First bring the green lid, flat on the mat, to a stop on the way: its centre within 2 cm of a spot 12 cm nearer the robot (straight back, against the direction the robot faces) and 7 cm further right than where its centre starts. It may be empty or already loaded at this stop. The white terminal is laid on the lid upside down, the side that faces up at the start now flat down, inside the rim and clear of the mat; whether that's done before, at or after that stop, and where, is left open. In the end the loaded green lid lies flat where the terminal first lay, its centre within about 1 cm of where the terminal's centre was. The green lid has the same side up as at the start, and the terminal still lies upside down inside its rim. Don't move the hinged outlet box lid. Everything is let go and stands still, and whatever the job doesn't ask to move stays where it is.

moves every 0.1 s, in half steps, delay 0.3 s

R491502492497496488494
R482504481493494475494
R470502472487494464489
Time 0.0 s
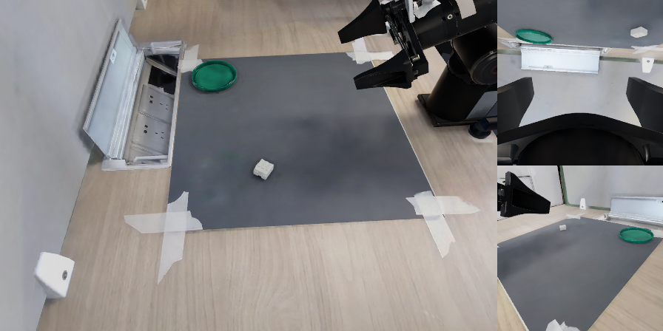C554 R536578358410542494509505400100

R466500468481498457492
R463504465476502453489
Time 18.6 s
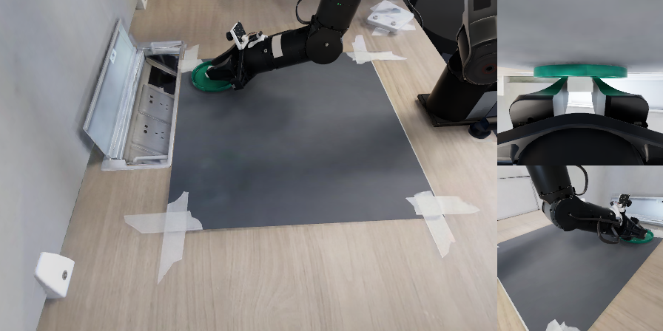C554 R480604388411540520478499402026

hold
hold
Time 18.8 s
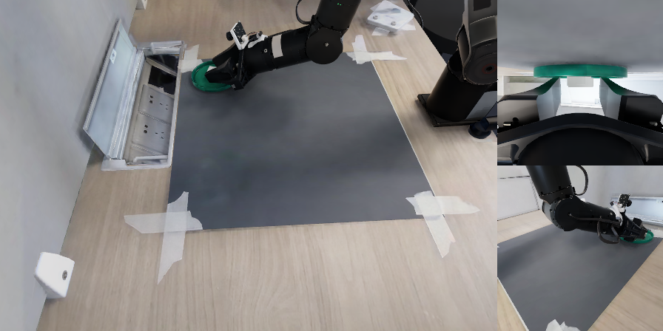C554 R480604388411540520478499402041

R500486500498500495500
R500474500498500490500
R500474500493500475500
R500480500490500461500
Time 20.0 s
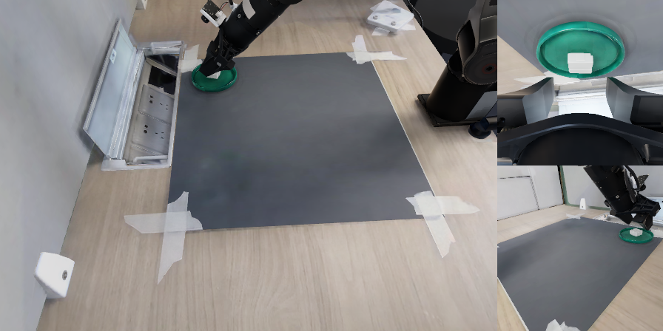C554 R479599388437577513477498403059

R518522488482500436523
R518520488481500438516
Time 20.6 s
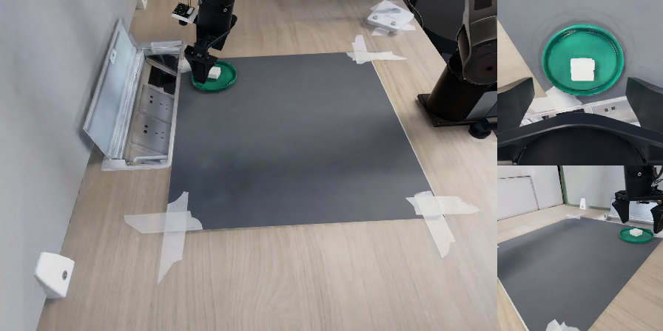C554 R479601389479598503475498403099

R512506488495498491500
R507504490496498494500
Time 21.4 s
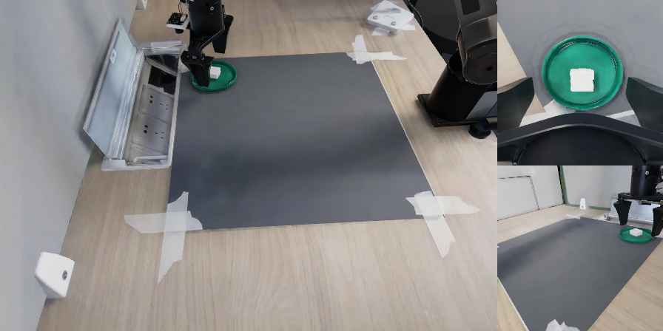C554 R480603388497600498475497403099

hold
hold
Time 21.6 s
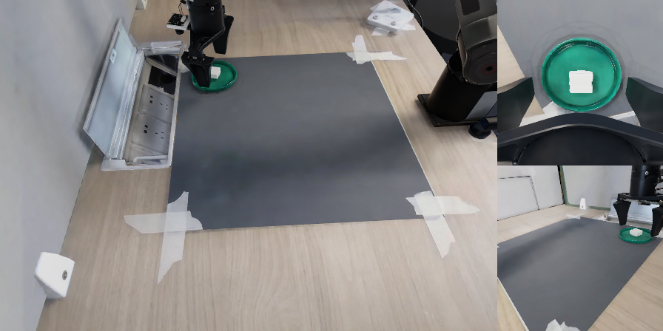C554 R480603388497600497475497403099

R500510500
R498518499
R497524501
R497526501
R500524500
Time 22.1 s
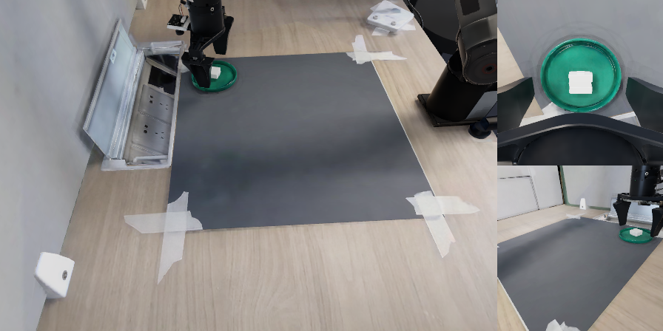C554 R480603388498600497475497403099

R500522500
R500516500
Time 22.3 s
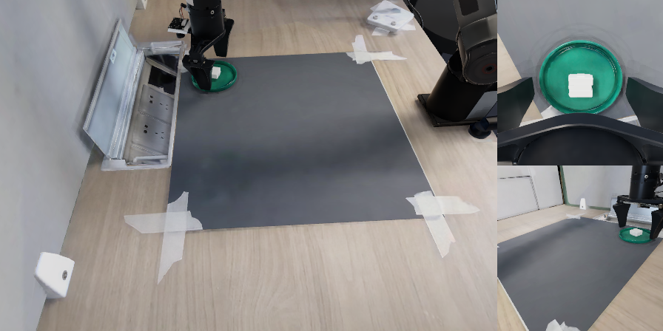C554 R481605388499600497475497403099

R500510500
R500506500
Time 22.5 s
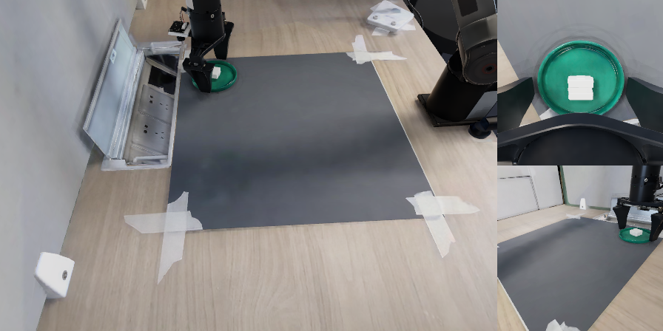C554 R481606388499600497475497403099

R500506500
R500506500
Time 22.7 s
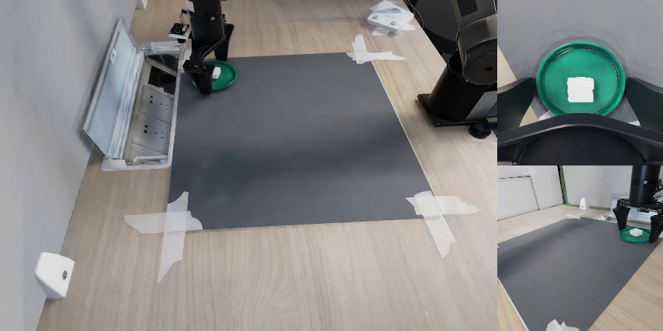C554 R481607388499600497475497403099

R500506500
R500504500501500503481
R500504500499500502481
R500500500499500502489
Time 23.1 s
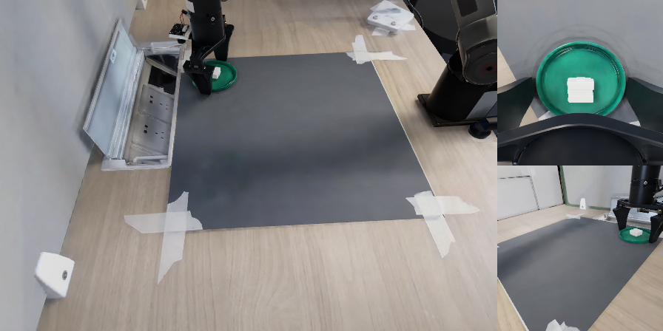C554 R481608388498600497475497403099

R500500500500500500490
R500500500500500500490
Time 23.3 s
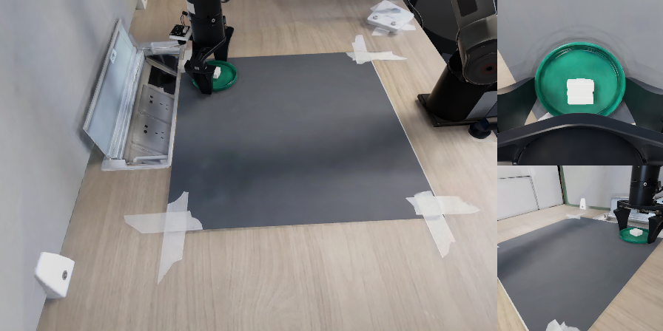C554 R481608388498600497475497403091

hold
R510490507500504500490
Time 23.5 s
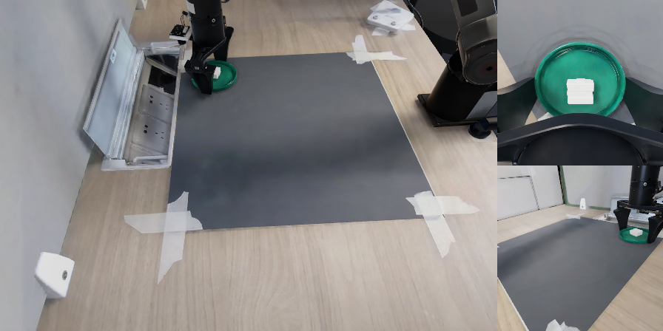C554 R481608388498600497475496403091

R519480510500508500490
R544474523500514500490
R563470540502520501490
R586474558501526503490
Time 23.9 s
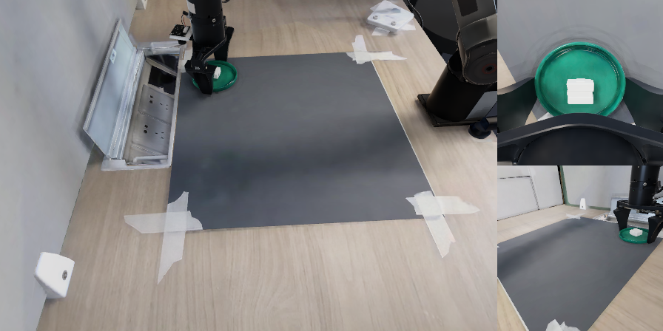C554 R481608388498600497475496403091

R599480568501528503490
R595488564501526503490
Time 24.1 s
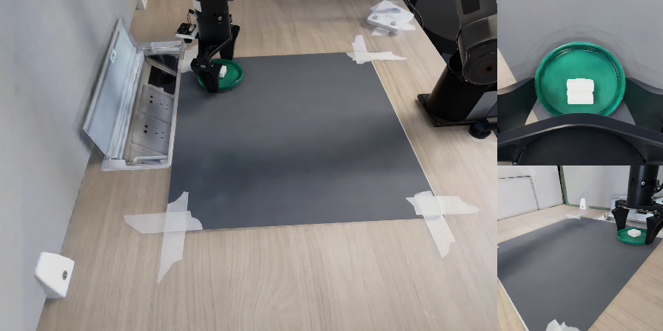C554 R485607388499600496473496404091

R581492554501522503490
R561496541503516503490
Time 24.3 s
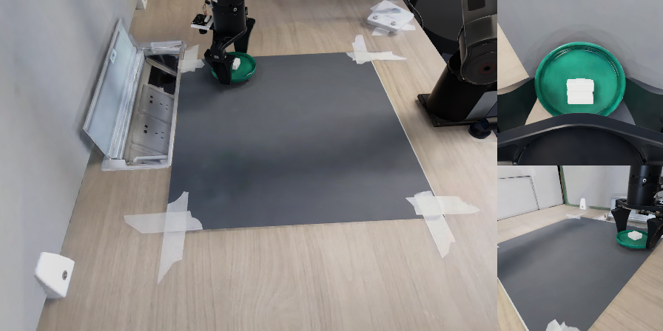C554 R493605393499600496466496406091

R547498533503514503490
R530502526503510503490
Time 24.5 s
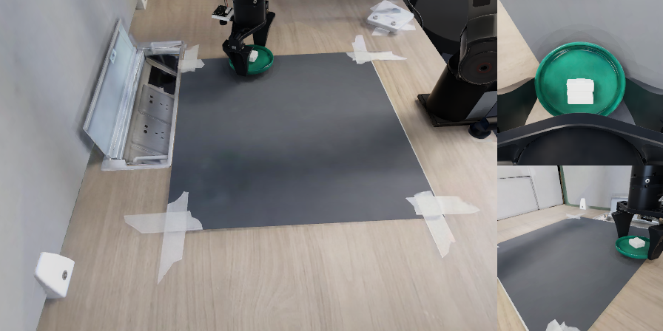C554 R501605398499600496459496409091

R521504522501508503490
R511504515501506503490
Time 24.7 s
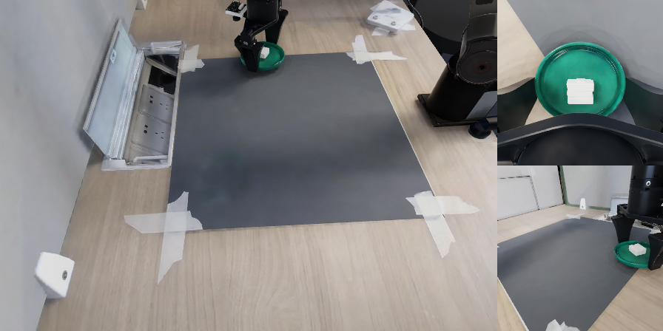C554 R507606400498600497455496411091

R504504510
R500502506
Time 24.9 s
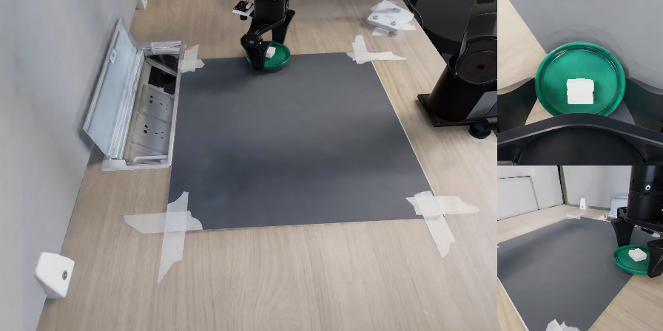C554 R509607402498600497452496412091

R500500504
R500500504
